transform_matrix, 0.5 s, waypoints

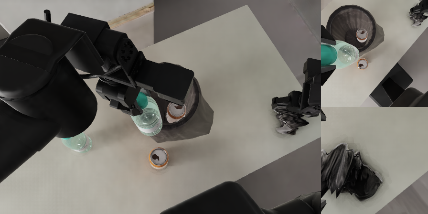R 235 -468 67, 0 0 -100, -59 -81 0, 106. L 331 17 496, -14 -17 -98, -72 70 -1, 32. Camera 157 42 1050, 25 -10 -96, -37 -93 0
right matrix: 0.808 -0.589 0.002 0.235 -0.589 -0.808 0.003 -0.468 0.000 -0.003 -1.000 0.067; gripper: 0.106
left matrix: -0.684 -0.715 -0.142 0.331 -0.696 0.699 -0.166 0.017 0.218 -0.015 -0.976 0.496; gripper: 0.032

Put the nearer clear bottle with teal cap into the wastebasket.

left matrix: -0.143 -0.989 -0.031 0.372 -0.977 0.146 -0.156 -0.033 0.159 0.008 -0.987 0.489; gripper: 0.022
